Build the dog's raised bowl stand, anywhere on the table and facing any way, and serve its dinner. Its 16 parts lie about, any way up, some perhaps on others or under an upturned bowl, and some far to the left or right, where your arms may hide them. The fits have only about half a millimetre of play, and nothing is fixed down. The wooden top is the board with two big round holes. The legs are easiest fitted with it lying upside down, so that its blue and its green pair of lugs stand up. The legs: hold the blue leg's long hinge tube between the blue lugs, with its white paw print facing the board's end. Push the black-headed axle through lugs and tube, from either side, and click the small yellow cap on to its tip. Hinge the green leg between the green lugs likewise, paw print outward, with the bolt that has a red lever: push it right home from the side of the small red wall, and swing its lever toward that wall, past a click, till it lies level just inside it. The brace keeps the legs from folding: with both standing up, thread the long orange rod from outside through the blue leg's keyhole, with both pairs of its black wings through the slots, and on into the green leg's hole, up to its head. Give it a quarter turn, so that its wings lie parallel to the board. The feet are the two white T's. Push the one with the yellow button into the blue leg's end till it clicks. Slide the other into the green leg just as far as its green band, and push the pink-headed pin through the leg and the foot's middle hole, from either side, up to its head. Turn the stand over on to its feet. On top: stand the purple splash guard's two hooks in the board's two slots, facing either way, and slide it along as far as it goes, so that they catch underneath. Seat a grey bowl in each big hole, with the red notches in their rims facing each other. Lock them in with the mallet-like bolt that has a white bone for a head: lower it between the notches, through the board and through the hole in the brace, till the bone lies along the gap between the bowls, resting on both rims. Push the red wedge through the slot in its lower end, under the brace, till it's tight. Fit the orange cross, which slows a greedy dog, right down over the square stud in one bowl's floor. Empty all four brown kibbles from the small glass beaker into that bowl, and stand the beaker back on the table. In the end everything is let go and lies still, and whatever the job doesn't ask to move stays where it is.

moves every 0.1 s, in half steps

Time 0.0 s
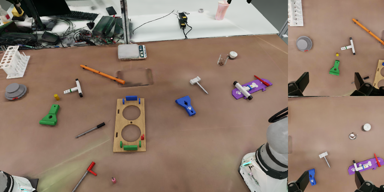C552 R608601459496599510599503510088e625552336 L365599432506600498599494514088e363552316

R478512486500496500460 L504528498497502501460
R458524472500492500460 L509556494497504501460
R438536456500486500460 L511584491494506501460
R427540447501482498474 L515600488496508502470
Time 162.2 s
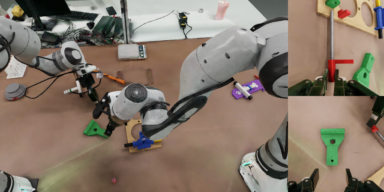C552 R461692355460590516538500592056e578568331 L439710398537571440513433427015e381581353

R472532498
R474528500
R477524499
R477522499
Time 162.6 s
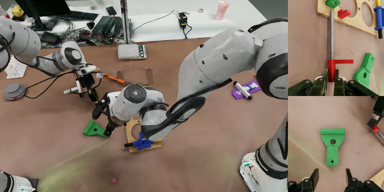C552 R460693355460590516539500592056e577569331 L439710398537571440513433427015e381581353

R477522499
R479522498
R484518499
R492510502
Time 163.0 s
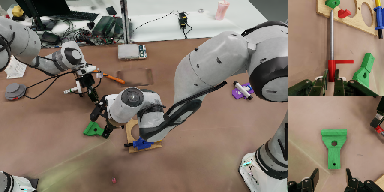C552 R457696354460590517539500592056e574571331 L439710398537571440513433427015e381581353

R498502503
R502494504
R504492501
R506492499
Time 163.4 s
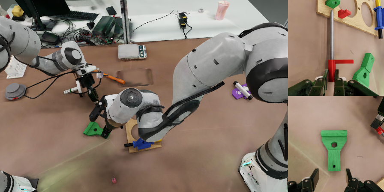C552 R456697355460590517539500592056e573572331 L439710398537571440513433427015e381581353

R506494499
R507494500
R507494500
R507494500
R508494498
R508496498
R508498498
R509500497
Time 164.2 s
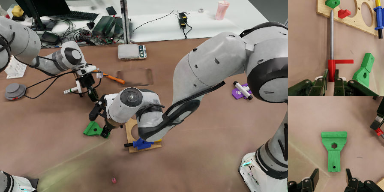C552 R456696355459590517539500592056e574571331 L439710398537571440513433427015e381581353

R509502497
R508502498
R506502499
hold
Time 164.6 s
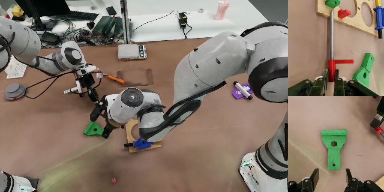C552 R457696354460590517539500592056e574571331 L439710397537571440513433427015e381581353

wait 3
R488520507499502502500
R477542513
R467560517
R459572518499502502500
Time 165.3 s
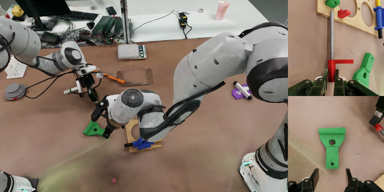C552 R458699355461590517540500591056e573572332 L439710397537571440513433427015e381581353

R449570519
R446564517
R448554514
R452544511
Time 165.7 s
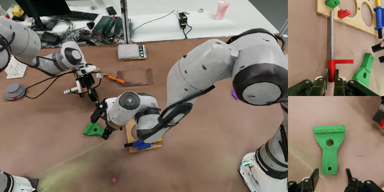C552 R456706357461591517541501591056e569577333 L439710397537571440513433427015e381581353

R457536507
R460532507
R461530505
R463528505
